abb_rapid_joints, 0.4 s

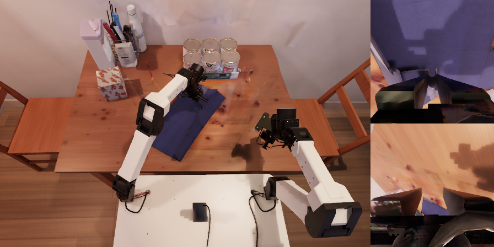R joints 2 55 41 -40 2 -59, 259 -292 145, 57 1 -82, -72 48 -50, 35. L joints -32 143 131 -60 4 7, 470 12 56, 23 -19 -95, 62 78 -1, 12. Camera -169 39 958, 48 2 -88, 2 -100 -2
T_ROB_R: MoveAbsJ [2.1,55.2,41.1,-40.5,2.3,-59.4], vmax, fine, tool0;
T_ROB_R: g_MoveTo 35.1;
T_ROB_L: MoveAbsJ [-32.2,142.7,130.6,-59.7,3.7,7.1], vmax, fine, tool0;
T_ROB_L: g_MoveTo 11.9;

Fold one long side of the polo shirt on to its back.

T_ROB_R: g_MoveTo 36.3;
T_ROB_L: MoveAbsJ [-31.1,142.9,126.1,-53.7,4.4,8.5], vmax, fine, tool0;
T_ROB_L: g_MoveTo 31.6;
